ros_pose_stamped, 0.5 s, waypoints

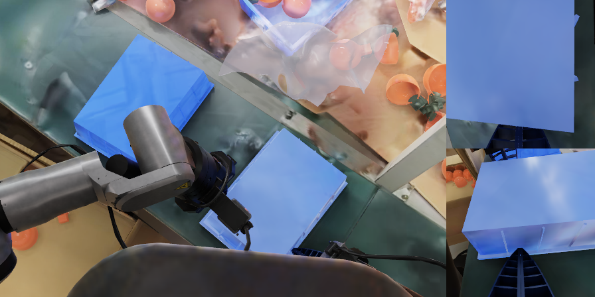R 212 -149 25, 46 67 -58, 78 -61 -9, 0. L 314 4 30, 2 -30 -95, -77 60 -21, 0. Camera 119 -17 932, 30 3 -95, 8 -100 0
right_pose: {position: {x: 0.2124, y: -0.1489, z: 0.0254}, orientation: {x: -0.809, y: -0.370, z: -0.390, w: 0.236}}
right_gripper: {position: 0.0000}
left_pose: {position: {x: 0.3141, y: 0.0038, z: 0.0299}, orientation: {x: 0.424, y: -0.893, z: 0.143, w: 0.057}}
left_gripper: {position: 0.0000}

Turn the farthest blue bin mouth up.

right_pose: {position: {x: 0.2055, y: -0.1472, z: 0.1087}, orientation: {x: -0.793, y: -0.395, z: -0.413, w: 0.212}}
left_pose: {position: {x: 0.2987, y: -0.0043, z: 0.1121}, orientation: {x: 0.419, y: -0.883, z: 0.196, w: 0.077}}
